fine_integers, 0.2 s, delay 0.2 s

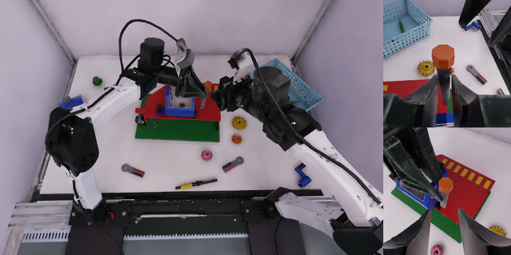R 303 -105 320, 78 53 -33, 54 -84 -8, 35. L 345 -64 266, -18 -98 -12, -98 16 11, 14. Camera -89 -10 837, 47 -2 -88, -2 -100 1
30310,-10531,32003,-22085,-5778,-15301,3532,34483,-6416,26609,12201,-13103,9472,1369

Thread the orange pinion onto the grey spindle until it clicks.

30616,-9918,34376,-21269,-5587,-15939,3596,34120,-6134,28113,11459,-13425,9711,0
